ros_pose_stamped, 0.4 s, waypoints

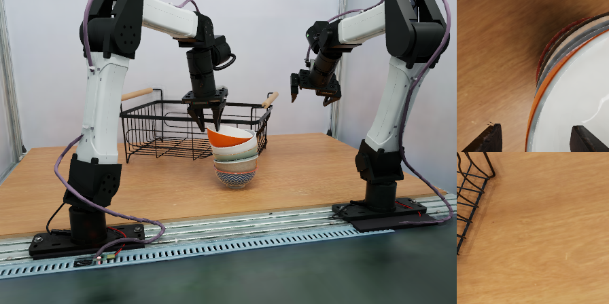R 361 -293 200, 68 -4 -74, -19 -97 -12, 92. L 267 20 155, 14 -17 -98, -49 -87 8, 37. Camera -742 226 371, 94 -24 -26, -24 -97 0
right_pose: {position: {x: 0.3611, y: -0.2930, z: 0.1996}, orientation: {x: -0.925, y: 0.112, z: -0.363, w: 0.020}}
right_gripper: {position: 0.0924}
left_pose: {position: {x: 0.2666, y: 0.0202, z: 0.1554}, orientation: {x: 0.962, y: -0.249, z: 0.091, w: 0.064}}
left_gripper: {position: 0.0371}

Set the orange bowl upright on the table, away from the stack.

right_pose: {position: {x: 0.3611, y: -0.2930, z: 0.1997}, orientation: {x: -0.925, y: 0.112, z: -0.363, w: 0.020}}
left_pose: {position: {x: 0.2670, y: 0.0198, z: 0.1554}, orientation: {x: 0.962, y: -0.250, z: 0.091, w: 0.063}}
left_gripper: {position: 0.0313}
